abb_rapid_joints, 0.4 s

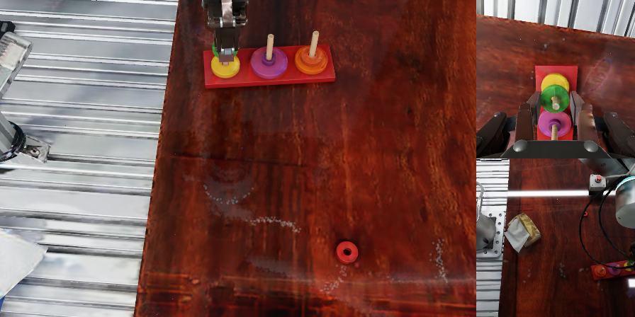R joints -2 -38 -3 97 2 45 -15, 644 -157 63, 0 0 -100, 17 -99 0, 35. Camera 595 264 557, 3 -45 -89, -100 -8 1
MoveAbsJ [-2.1,-37.8,-2.7,97.4,2.1,45.1,-15.1], vmax, fine, tool0;
g_MoveTo 34.8;

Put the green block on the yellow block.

MoveAbsJ [-2.2,-38.8,-2.7,97.8,2.3,46.5,-15.3], vmax, fine, tool0;
g_MoveTo 0.0;
